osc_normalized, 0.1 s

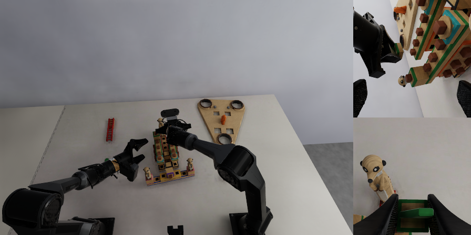R 433 -10 146, 70 9 -70, 13 -99 0, 30. L 294 120 168, 62 -70 -36, -23 27 -93, 99. Camera -96 -35 887, 62 0 -79, -3 -100 -3

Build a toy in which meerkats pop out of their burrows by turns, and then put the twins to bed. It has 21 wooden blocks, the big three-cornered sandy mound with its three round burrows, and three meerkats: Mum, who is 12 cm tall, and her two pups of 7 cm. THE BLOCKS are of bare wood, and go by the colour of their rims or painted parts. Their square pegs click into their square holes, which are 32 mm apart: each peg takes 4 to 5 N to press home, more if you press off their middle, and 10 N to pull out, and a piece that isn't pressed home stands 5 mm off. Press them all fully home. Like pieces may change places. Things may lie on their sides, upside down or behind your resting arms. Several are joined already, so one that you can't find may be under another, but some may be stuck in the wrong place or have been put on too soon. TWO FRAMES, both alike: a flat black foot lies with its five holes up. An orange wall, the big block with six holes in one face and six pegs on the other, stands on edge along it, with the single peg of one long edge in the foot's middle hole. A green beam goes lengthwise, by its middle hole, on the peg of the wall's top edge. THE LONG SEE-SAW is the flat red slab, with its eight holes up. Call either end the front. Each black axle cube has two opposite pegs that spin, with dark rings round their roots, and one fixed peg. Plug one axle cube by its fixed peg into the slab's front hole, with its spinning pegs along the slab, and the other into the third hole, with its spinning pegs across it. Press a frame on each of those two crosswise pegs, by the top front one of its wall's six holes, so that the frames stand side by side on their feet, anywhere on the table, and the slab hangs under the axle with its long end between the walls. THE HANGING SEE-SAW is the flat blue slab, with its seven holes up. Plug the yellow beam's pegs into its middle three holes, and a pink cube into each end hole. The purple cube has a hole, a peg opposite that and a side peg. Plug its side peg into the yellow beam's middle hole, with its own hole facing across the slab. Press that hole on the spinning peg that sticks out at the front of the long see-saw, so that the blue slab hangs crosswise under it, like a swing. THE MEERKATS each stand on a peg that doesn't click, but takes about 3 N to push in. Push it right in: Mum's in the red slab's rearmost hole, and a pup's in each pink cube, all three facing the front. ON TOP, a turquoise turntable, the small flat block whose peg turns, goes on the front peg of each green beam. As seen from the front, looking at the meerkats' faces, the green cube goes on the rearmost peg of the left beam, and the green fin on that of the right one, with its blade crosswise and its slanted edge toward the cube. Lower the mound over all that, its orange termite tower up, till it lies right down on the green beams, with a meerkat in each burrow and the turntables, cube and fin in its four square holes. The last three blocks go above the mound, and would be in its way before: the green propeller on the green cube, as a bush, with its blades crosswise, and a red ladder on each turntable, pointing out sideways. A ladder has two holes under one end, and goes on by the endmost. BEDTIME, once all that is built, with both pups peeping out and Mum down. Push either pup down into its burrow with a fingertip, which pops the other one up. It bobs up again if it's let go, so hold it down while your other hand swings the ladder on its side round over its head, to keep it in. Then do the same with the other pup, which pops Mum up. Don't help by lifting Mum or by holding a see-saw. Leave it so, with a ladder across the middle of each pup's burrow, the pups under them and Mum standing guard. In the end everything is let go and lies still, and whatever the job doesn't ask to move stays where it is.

[-0.010, 0.004, -0.005, 0.000, 0.000, 0.000, 1.00, 0.000, 0.000, 0.000, 0.000, 0.000, 0.000, -0.98]
